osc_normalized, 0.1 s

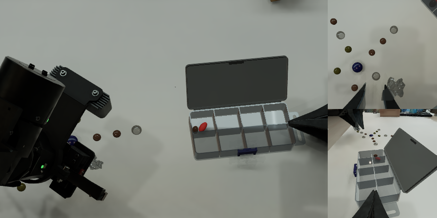R 354 -184 29, 9 97 -22, 100 -9 0, 0. L 302 108 42, 37 -28 -89, -59 -81 1, 23. Camera 5 0 695, 49 -1 -87, -1 -100 0

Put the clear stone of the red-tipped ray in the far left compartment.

[0.000, 0.000, 0.000, 0.000, -0.005, -0.001, 1.00, 0.000, 0.000, 0.000, 0.000, 0.000, 0.000, 0.47]
